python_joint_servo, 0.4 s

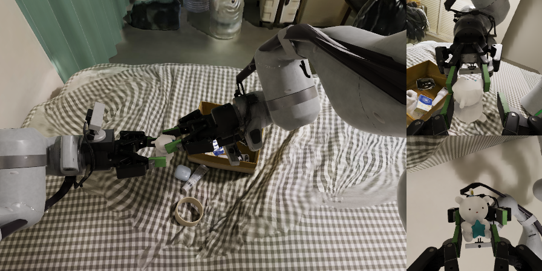R joints 4 5 7 -137 80 96 59, 395 69 299, -24 95 -19, -93 -17 33, 46. L joints -18 -7 31 -156 -77 97 130, 377 86 285, 11 -98 -14, -93 -15 34, 66. Camera 53 3 834, 55 -2 -83, -4 -100 0
right.servo_j([0.066, 0.092, 0.117, -2.392, 1.397, 1.682, 1.022])
right.gripper.move(0.046)
left.servo_j([-0.307, -0.123, 0.539, -2.716, -1.349, 1.693, 2.266])
left.gripper.move(0.066)

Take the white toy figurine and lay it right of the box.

right.servo_j([0.066, 0.092, 0.117, -2.392, 1.397, 1.686, 1.024])
right.gripper.move(0.006)
left.servo_j([-0.307, -0.113, 0.540, -2.711, -1.355, 1.720, 2.264])
